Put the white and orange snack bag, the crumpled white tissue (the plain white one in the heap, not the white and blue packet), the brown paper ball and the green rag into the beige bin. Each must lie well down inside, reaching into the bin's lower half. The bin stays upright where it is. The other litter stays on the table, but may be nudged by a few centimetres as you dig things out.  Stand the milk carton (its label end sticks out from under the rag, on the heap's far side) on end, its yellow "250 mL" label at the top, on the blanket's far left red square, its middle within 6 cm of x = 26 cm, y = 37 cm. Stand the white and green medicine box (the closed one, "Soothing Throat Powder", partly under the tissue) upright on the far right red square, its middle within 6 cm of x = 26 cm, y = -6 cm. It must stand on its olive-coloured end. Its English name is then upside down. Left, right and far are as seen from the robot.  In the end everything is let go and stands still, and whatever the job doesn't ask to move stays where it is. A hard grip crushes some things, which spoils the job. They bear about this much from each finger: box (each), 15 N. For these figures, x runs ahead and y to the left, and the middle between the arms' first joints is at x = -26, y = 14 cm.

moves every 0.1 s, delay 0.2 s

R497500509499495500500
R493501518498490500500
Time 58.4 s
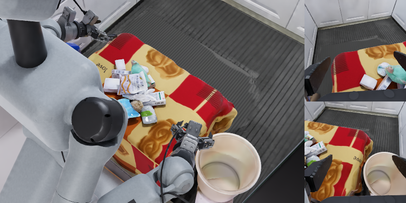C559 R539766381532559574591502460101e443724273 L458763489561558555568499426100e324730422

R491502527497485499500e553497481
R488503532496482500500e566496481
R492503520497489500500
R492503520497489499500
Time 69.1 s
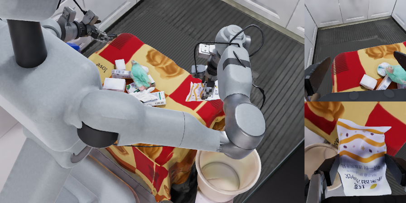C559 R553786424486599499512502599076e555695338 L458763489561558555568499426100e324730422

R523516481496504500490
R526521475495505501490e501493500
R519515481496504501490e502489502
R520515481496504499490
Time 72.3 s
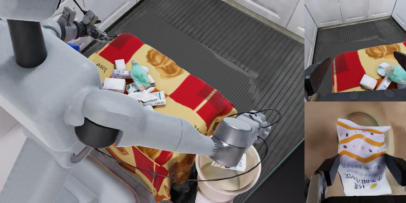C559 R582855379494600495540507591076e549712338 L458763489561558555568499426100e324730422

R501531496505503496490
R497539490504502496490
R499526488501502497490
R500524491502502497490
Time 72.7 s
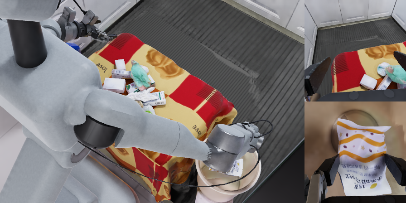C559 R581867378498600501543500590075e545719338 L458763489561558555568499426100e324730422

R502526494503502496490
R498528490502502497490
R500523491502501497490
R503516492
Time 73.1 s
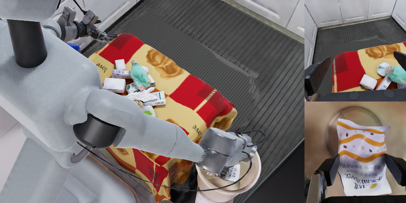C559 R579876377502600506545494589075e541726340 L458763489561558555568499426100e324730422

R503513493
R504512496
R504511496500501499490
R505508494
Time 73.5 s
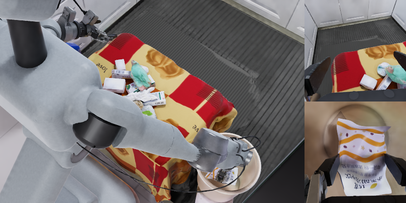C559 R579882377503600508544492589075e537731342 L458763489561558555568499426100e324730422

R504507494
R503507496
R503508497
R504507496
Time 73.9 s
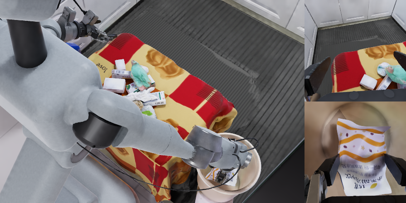C559 R579885377503600508545492589075e533735347 L458763489561558555568499426100e324730422

R505504494e493507504
R505501493499502498526e499501497
R503500495500502499526e502499495
R499501498500500500520
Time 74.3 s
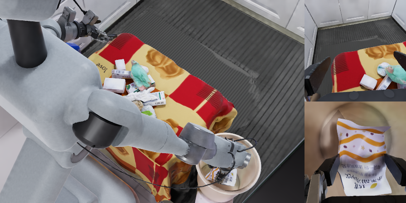C559 R581886376505600507546491589080e529738350 L458763489561558555568499426100e324730422

R498501500500500500506
R498501499
R499501498
Re498502502
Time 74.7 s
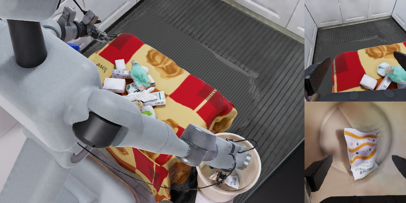C559 R581886376505600508546491588100e530738349 L458763489561558555568499426100e324730422

hold
R502500499
R502500499
hold
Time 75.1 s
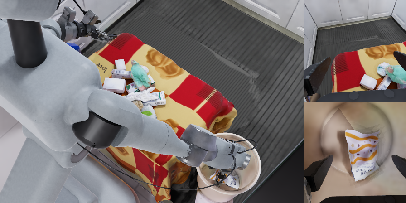C559 R580887376504600508546491588100e530738348 L458763489561558555568499426100e324730422

hold
hold
R500487500498500502500
R500473500496500504500
R500455506495499505500
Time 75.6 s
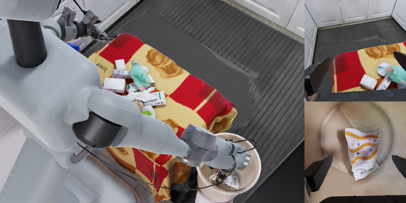C559 R580886374504600505546494588100e533735346 L458763489561558555568499426100e324730422

R494447511494498507500
R490443516494498508500
R492442516494499507500
R491443519495500507500
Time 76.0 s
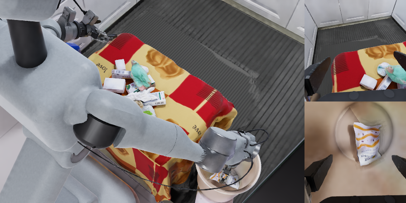C559 R581866373496600494547507588100e544722338 L458763489561558555568499426100e324730422

R490445521496501506500e511478489
R487447527498501505500e508482490
R484449532500502505500
R482452537501503505500
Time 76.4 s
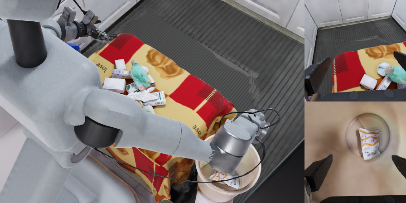C559 R577844378487598486548519586100e550711335 L458763489561558555568499426100e324730422

R481455539502503504500
R479459541502503503500
R477461542503504502500
R477461543504504502500
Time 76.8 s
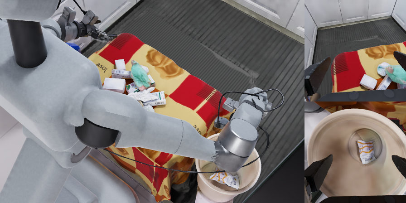C559 R570827392481597487552521583100e552705335 L458763489561558555568499426100e324730422

R476461542504504503500
R476462540504505503500
R472463541504505502500
R466466540505505502500
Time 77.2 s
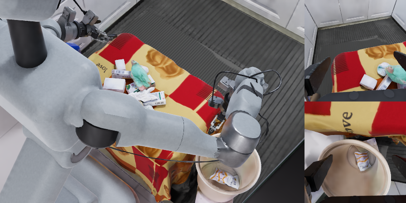C559 R561813407477597493558520579100e553702336 L458763489561558555568499426100e324730422

R462467539506505502500
R465474531505504502500
R469479525505504502500
R470482522505505501500
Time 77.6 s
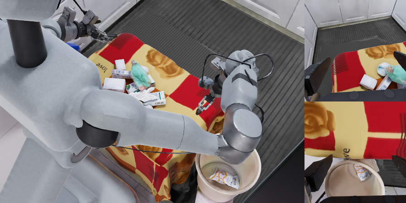C559 R548801421474596501565517574100e554700337 L458763489561558555568499426100e324730422

R480489512503502501500e502492498
R477491510503502501500e502493497
R475490513504505500500
R465486516506504501500
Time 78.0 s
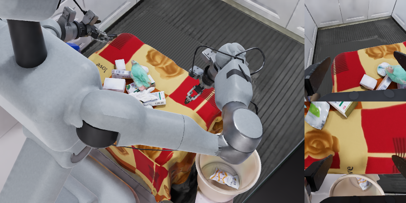C559 R540797428473596508570514570100e554700336 L458763489561558555568499426100e324730422

R476491509504502501500
R476493508503503501500
R471492512504505500500
R461490513506505501500
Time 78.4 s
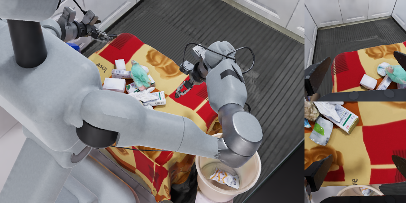C559 R531793433473595515575511566100e554698335 L458763489561558555568499426100e324730422

R479493504503502499500
R481494503502502499500e505475508
R472492510504505500500e504473511
R463490511505504500500
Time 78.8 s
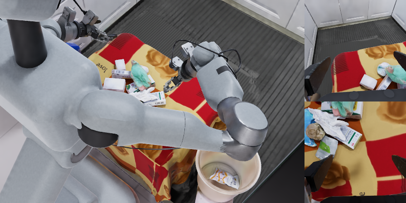C559 R520791438473594523580508560100e556690337 L458763489561558555568499426100e324730422

R474494505503501500500
R474494505503501500495e501492508
R470492511505505500495e501492511
R462491511505504501500
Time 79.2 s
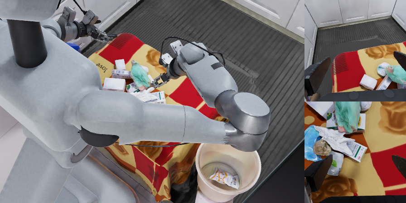C559 R510789442476592530584504554099e557685340 L458763489561558555568499426100e324730422

R472494505503501501500
R477495504502501501500
R480494506503503501500e500493511
R477494505503502501500e500490513
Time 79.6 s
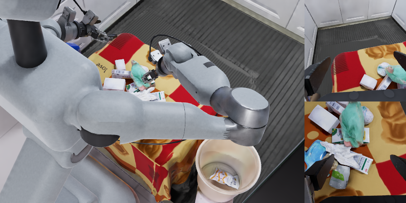C559 R501787446478590537587501549096e557684343 L458763489561558555568499426100e324730422

R483495503
R485496503501500500500
R488496502502501501500
R488497501e500485511
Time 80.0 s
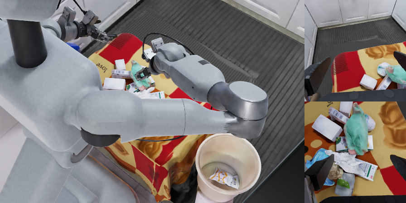C559 R495785449479589540589500546096e557682347 L458763489561558555568499426100e324730422

R489497501e500479515
R493496501501500499500
R492496501
R490497499e499486511
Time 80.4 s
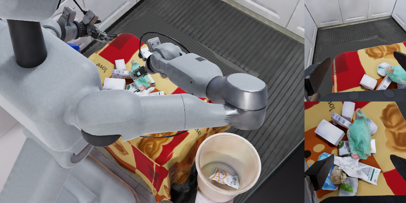C559 R492784450479588542589500545096e557678351 L458763489561558555568499426100e324730422

R492498500e499486510
R497498499
R497499499
R497498499
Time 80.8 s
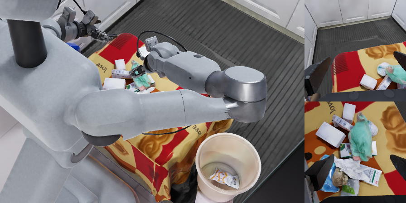C559 R490784450479588542590500544096e557675354 L458763489561558555568499426100e324730422

R497498499
R497498499
R497499499
R498499499
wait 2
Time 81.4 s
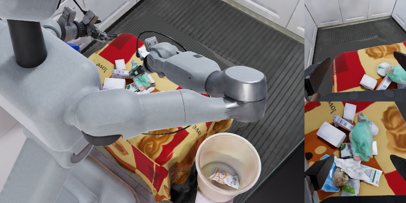C559 R490784450478588542589501545096e556675354 L458763489561558555568499426100e324730422

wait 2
R499510506
R497521513500500501500
R498531517499500502500
R501535518e492510530
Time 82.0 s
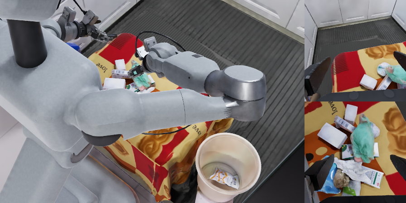C559 R487787452477588542589501546096e556677357 L458763489561558555568499426100e324730422

R502533518499501501500e491509530
R500533516
R499535517
R498529512
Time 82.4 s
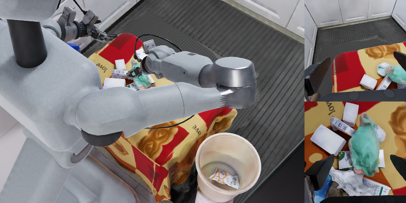C559 R486799459475587542589504546096e553682367 L458763489561558555568499426100e324730422

R500522509
R501518510
R501512506500501500493
R503506503500501500493
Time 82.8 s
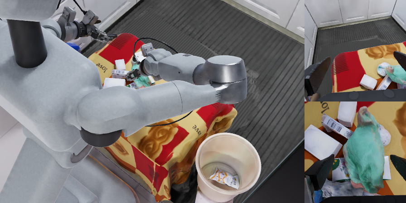C559 R483808463475588541589504546096e550687373 L458763489561558555568499426100e324730422

R504503502500501500486
R504502502500501499486
R504502501500501499486
R503502501500500500486
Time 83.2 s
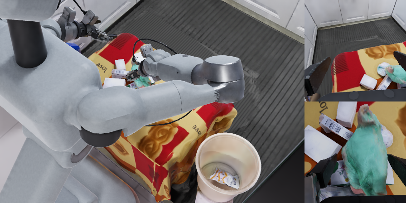C559 R483809463475587541589504546081e549689374 L458763489561558555568499426100e324730422

R502501501500500500486
R502501501500501500486
R501500500500500500486
R500500500500500500486
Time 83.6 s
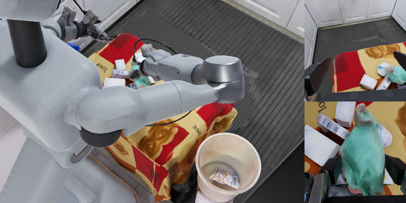C559 R484809463475588542589504545066e549689374 L458763489561558555568499426100e324730422

R501500500500500500486
R501500500500500500493
R501500500500500500493
R501490500500500500493
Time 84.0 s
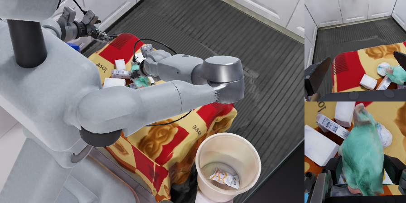C559 R484809463475587541589504546064e549688374 L458763489561558555568499426100e324730422

R501481500
R500466498
R498457494e507471489
R505455483e511465477
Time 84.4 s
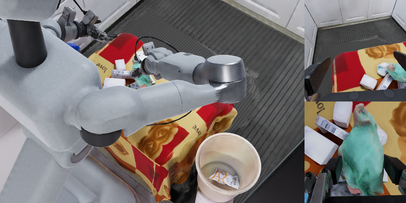C559 R486803463476588541589504545064e551684371 L458763489561558555568499426100e324730422

R512457472
R507476477
R497491491
R493499496
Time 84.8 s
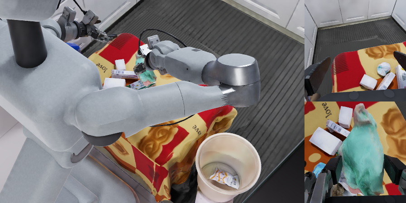C559 R491788457476588542590503544064e554675363 L458763489561558555568499426100e324730422

R494499497
R494499498
R495499498
R496499499
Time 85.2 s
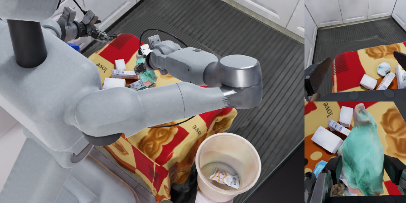C559 R490788456476588542589504545064e555673362 L458763489561558555568499426100e324730422

R497500499
hold
hold
hold
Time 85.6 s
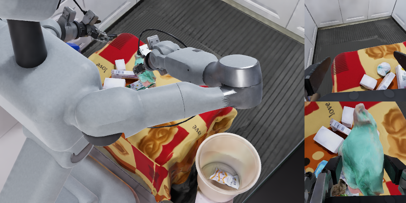C559 R489788455475588541589504545064e555673361 L458763489561558555568499426100e324730422

R509499490498499499490
R519498481496498498490
R528497476495498497490
R528497475495498498490e501476485
R528497474495498498490e500475486
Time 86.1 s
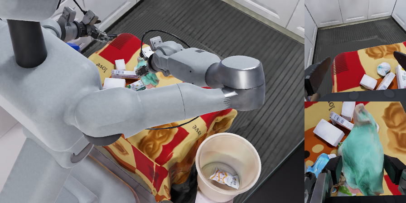C559 R495788449476590537588504548064e555669358 L458763489561558555568499426100e324730422

R520498484497499498490
R519498483497499498490
R522498477495497498490e498480490
R529497474495498497490e497476489
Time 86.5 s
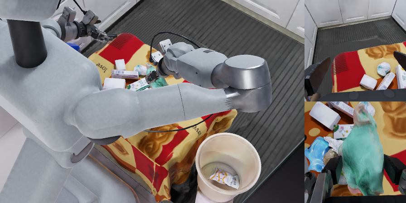C559 R503787441477592531586505551064e556662353 L458763489561558555568499426100e324730422

R521497486497499498490
R520498485497499498490
R525498479496498498490
R532497475495499497490e496480489
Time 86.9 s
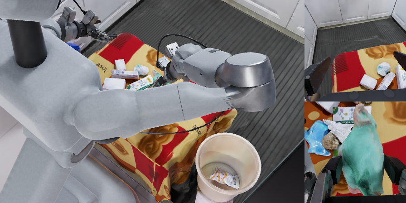C559 R510786432478594524584506554064e555655350 L458763489561558555568499426100e324730422

R523498486497500498490e495480499
R524498486498499497490
R528499479496498497490
R532500476495499497490
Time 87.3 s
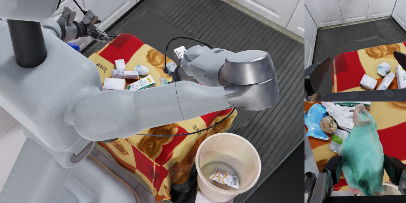C559 R518785424479596518582507556064e554650347 L458763489561558555568499426100e324730422

R523500487498500498490
R524501486498499498490e496489500
R527503480497498498490e496488501
R535505477496498496490
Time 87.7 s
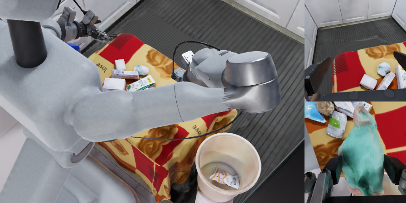C559 R526786415480597513581509559064e553647344 L458763489561558555568499426100e324730422

R524503486497500497490
R523505487498500498490
R527508482497498498490
R533511476496498497490
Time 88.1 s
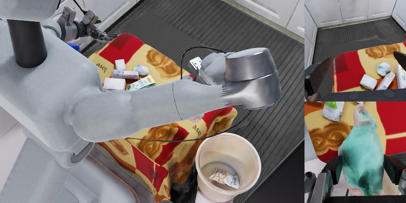C559 R534787408483598507578509561064e552644344 L458763489561558555568499426100e324730422

R523507486
R522509487499500498490
R526513483498498498490
R531518477497498498490
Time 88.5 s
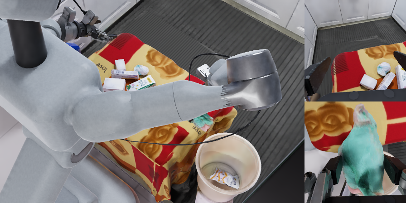C559 R543791401486599504576509564064e552644343 L458763489561558555568499426100e324730422

R521511486
R521513487498500498490e504511495
R524517484498498498490
R528522480498498498490
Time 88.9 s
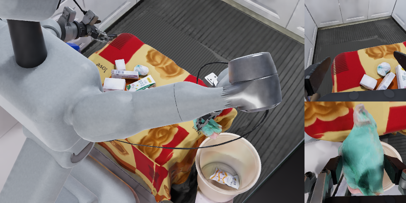C559 R551796394488599500574509566064e553647343 L458763489561558555568499426100e324730422

R520514487
R520514487499500498490
R524518485499498498490
R529523479498498497490
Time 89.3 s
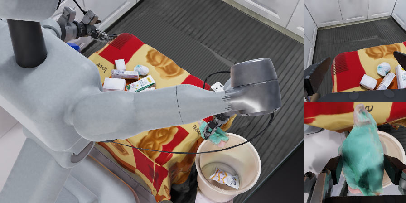C559 R558802389490599498572509569064e554652343 L458763489561558555568499426100e324730422

R521515485e503513497
R519517488499499498490e504515497
R522522487499498498490
R525527482499498498490
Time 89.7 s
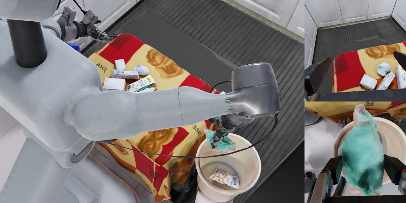C559 R565810382492600495570509571064e556657344 L458763489561558555568499426100e324730422

R519517488
R517519491499499498490
R518526491500498498490
R519533487500497497490e503529503
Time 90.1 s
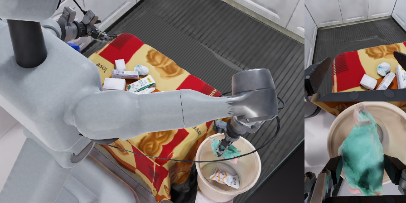C559 R571818378493600494568509573064e557664345 L458763489561558555568499426100e324730422

R515521490
R511521494
R513529496501499498490
R513536492500498498490
